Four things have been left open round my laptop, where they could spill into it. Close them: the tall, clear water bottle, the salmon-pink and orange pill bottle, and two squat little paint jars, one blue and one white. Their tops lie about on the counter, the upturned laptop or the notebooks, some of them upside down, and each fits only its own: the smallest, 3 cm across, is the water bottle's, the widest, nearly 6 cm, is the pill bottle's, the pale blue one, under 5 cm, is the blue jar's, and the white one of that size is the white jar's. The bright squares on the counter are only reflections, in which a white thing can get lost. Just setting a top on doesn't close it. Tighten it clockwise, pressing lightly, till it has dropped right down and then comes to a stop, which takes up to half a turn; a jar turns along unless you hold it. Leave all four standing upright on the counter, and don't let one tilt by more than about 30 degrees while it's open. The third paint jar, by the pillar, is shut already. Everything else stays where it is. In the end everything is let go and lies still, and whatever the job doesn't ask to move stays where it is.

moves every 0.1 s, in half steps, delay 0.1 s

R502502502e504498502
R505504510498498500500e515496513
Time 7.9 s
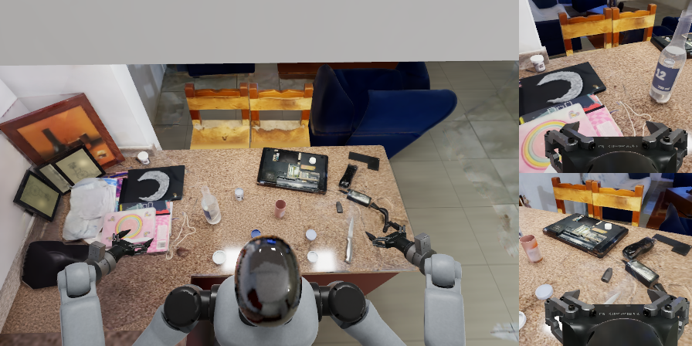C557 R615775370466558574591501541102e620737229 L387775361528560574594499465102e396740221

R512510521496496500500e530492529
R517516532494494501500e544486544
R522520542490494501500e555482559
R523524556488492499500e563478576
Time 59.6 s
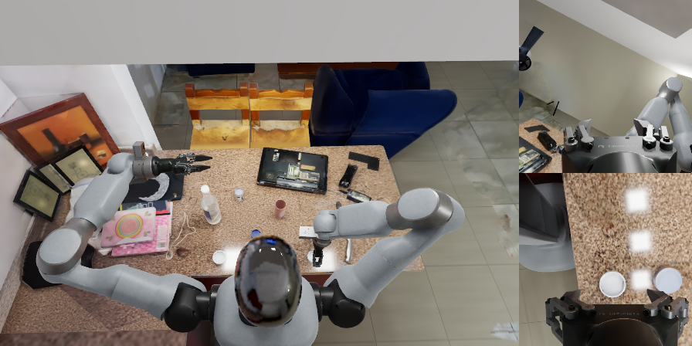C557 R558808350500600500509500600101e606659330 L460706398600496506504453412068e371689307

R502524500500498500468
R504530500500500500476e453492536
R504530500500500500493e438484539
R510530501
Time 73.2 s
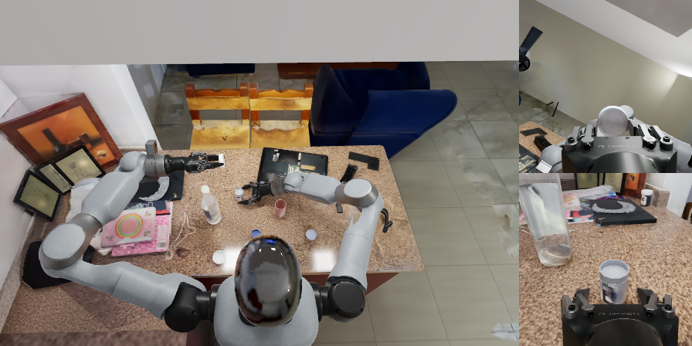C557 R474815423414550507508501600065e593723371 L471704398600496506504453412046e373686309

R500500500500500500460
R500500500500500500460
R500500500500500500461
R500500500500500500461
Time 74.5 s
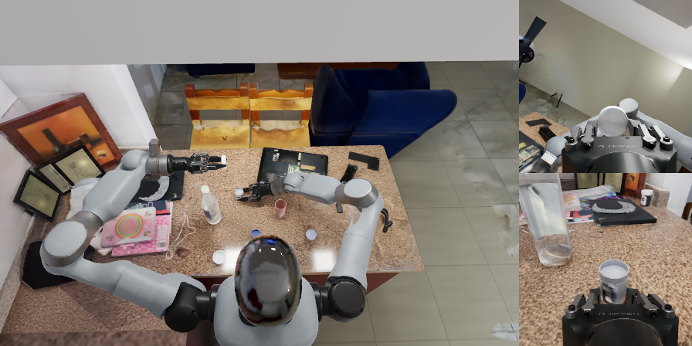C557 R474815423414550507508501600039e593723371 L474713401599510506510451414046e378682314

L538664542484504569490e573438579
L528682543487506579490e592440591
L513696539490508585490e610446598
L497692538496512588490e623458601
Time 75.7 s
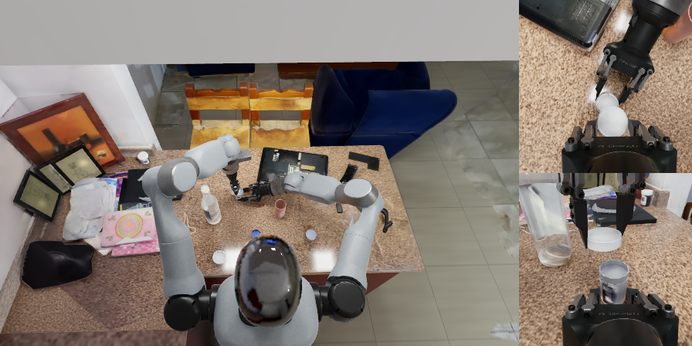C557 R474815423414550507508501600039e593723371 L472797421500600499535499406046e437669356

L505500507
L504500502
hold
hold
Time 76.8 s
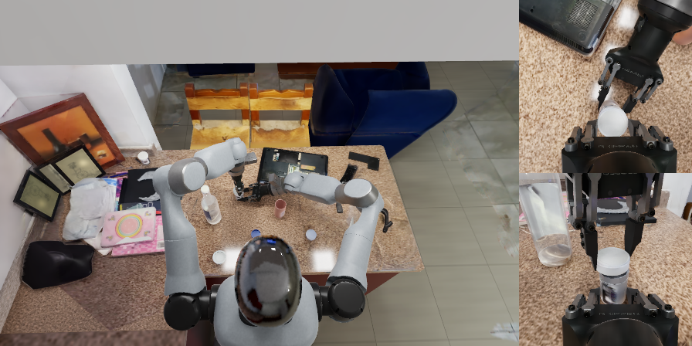C557 R474815423414550507508501600039e593723371 L476802423500600499534499406046e442673359

L502498504
hold
hold
hold
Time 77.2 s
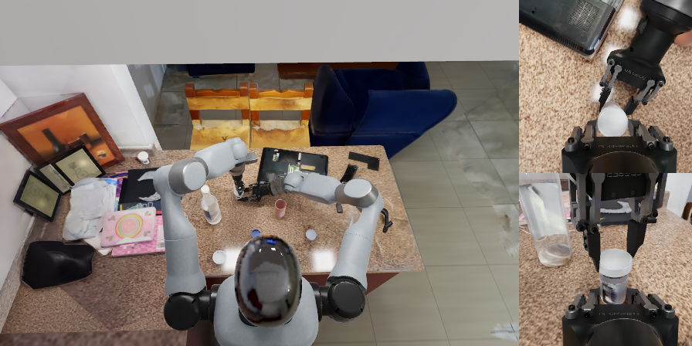C557 R474815423414550507508501600039e593723371 L476802424500600500534500406046e442674360

hold
L500504500
L500508498
L500510498
L500508498
L500508498e516498499
L500510500e518498500
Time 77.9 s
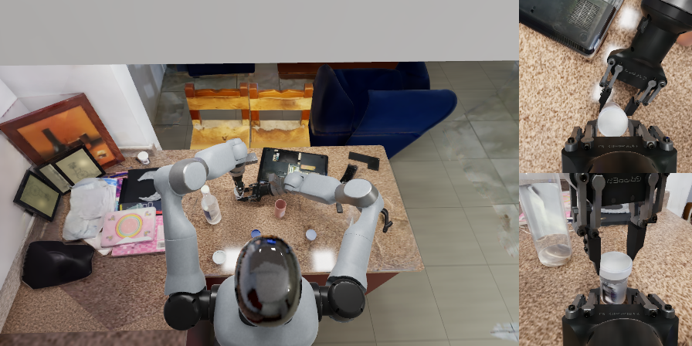C557 R474815423414550507508501600039e593723371 L476804424500600500535500406046e443674360

L500508500
L500508500
L500510500
L500512500
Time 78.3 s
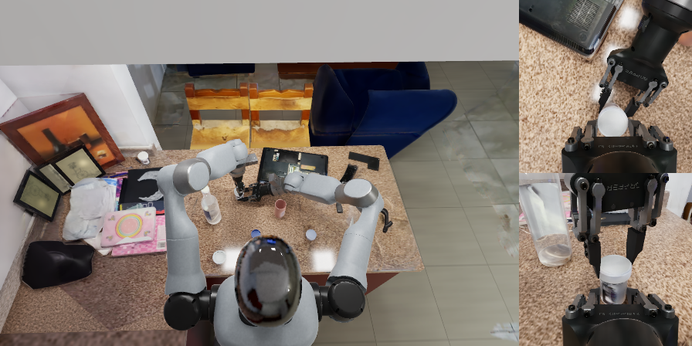C557 R474815424414550507508501600039e593723371 L476805424500600500535500406046e444674360

L500500500
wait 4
L500502500
hold
hold
hold
L500506500500524500490
L500508500500550500490
L500506498500558500490
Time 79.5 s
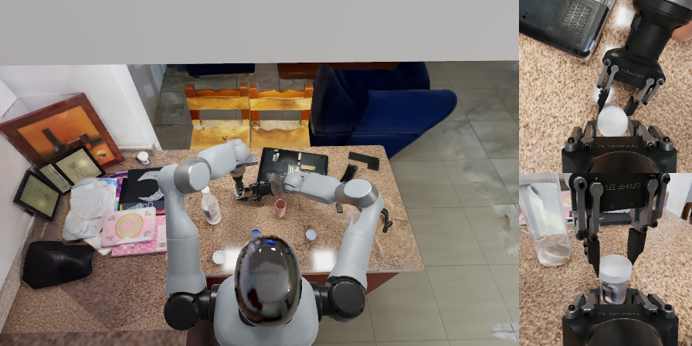C557 R474815424414550507509500600039e593723371 L477805424500600500517500401046e444675360

L500504498500558500490e478508504
L500500498500558500490e465512505
L502502500500556498490
L502504502500556498490
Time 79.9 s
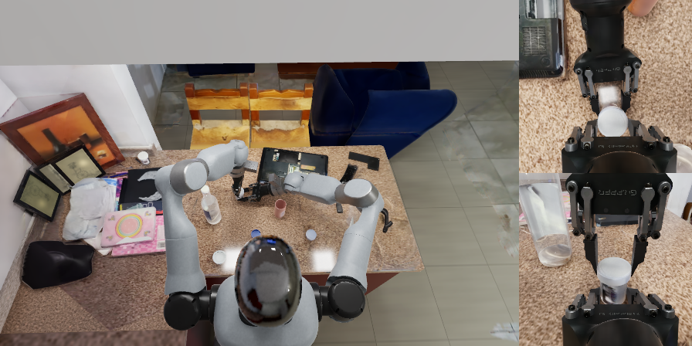C557 R474815423414550507508501600039e593723371 L476806424499600500474500404046e441676361

L502506502500558500490e473516506
L502506500500558500490e465518507
L502506500500556498490
L500504498500558498490
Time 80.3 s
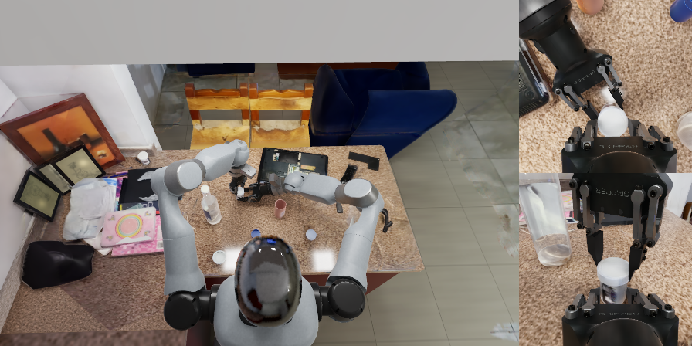C557 R474815424414550507509501600039e593723371 L476806424499600500435499424046e438678362

L500504498500558498490
L500502498500556498490e468518503
L500502498500556500490e459522504
L502502498500556498490
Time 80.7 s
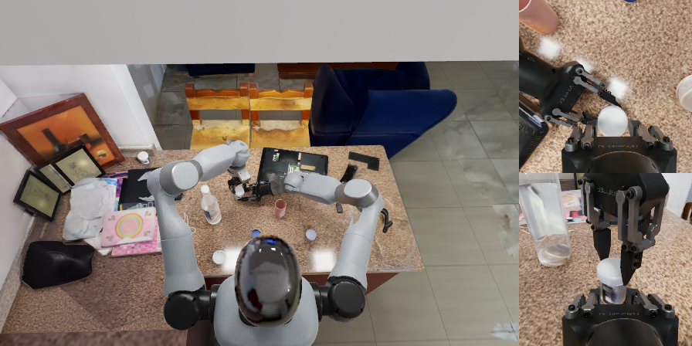C557 R474815424414550507508501600039e593723371 L476806424499600500409499458046e434679362

L502504500500558498490
L500504500500558498490
L500506500500556500490e463532507
L500508500500532500490e467530507
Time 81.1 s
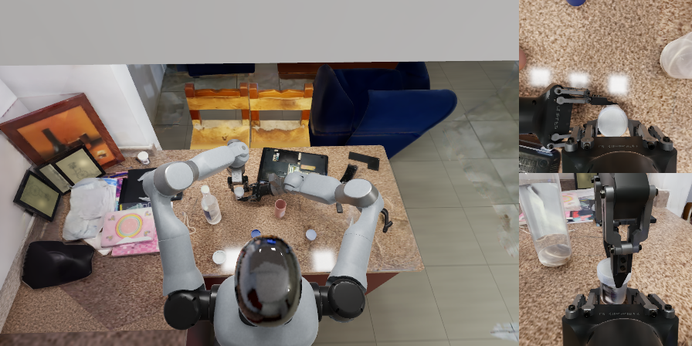C557 R474815424414550507508501600039e593723371 L476806424499600501400499501046e430681362

L502506498500506498490
L500504500
hold
L500500500500500500490
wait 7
L500500500500500500514
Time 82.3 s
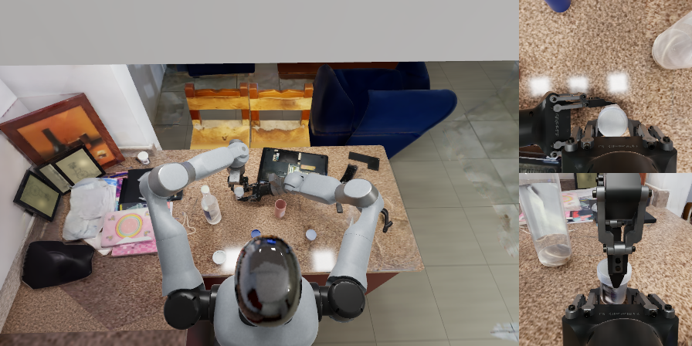C557 R474815424414550507508501600039e593723371 L476806424499600501400499504046e427684362

L500500500500500500511
L500500500500500500509
hold
hold
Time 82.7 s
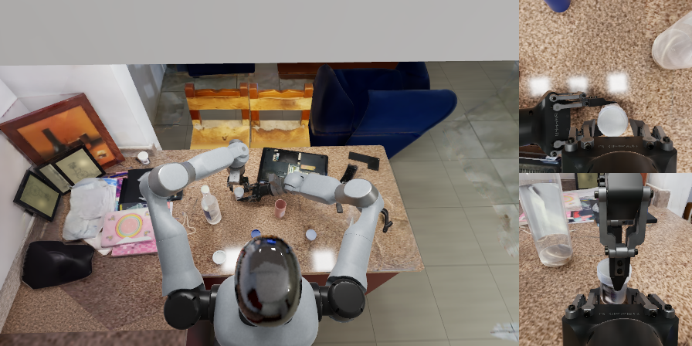C557 R474815423414550507508501600039e593723371 L476806424499600501400499504055e428684362

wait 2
L500498502
L502498504
L502498502500462500500
L500498500500422500500e502504502
L492496503500410502500e496508502
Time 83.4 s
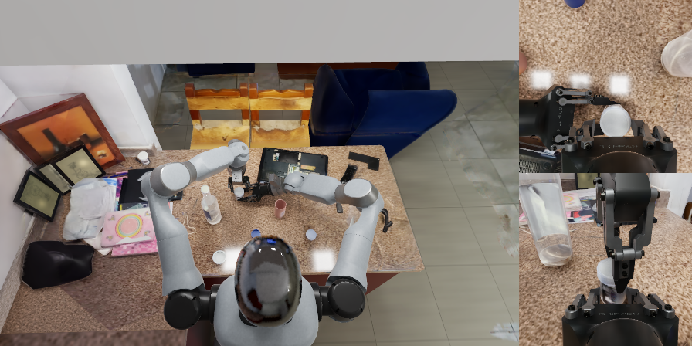C557 R474815423414550507508501600039e593723371 L476806424499600501403499476055e428684363

L498498502500410500500
L500498502500410500500
L500498502500410500500
L498500502500410500500
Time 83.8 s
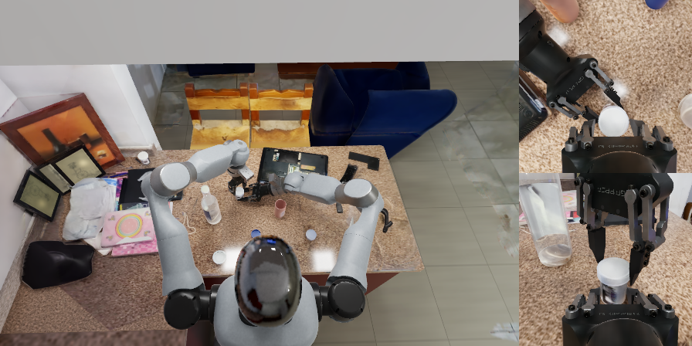C557 R474815423414550507508501600039e593723371 L476806424500600500439500421055e428685363

L500498500500410500500
L500498502500416500500
L500498502500424500500
L500500502500458500460
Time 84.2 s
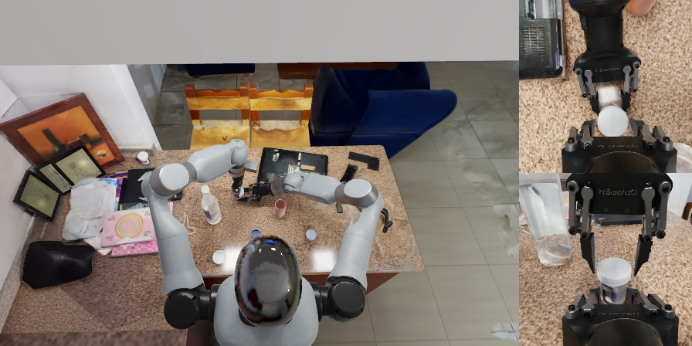C557 R474815423414550507508501600039e593723371 L476806424499600499497499400055e427686363

L500498502500490500460
L502498502500500498460
L502498502500500498460
L502498502500500500460
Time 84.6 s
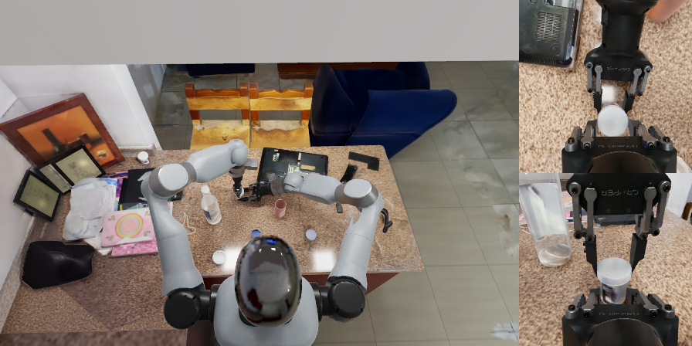C557 R474815424414550507508501600039e593723371 L476806424499600499501499400046e427687364

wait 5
L500502500
hold
hold
hold
L500514500500526500490
L500518500500550500490
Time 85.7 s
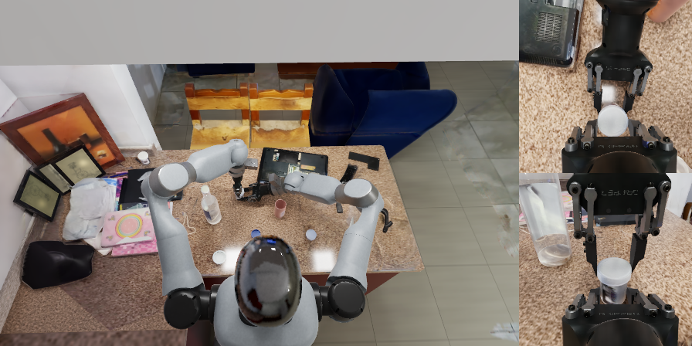C557 R474815424414550508509500600039e593723371 L476806425499600500494500400046e427687364

R498500496 L500516498500560500490
R497500494 L500500500500500500490
R497500492 L500500500500500500490
R497500494 L500502502500514500490
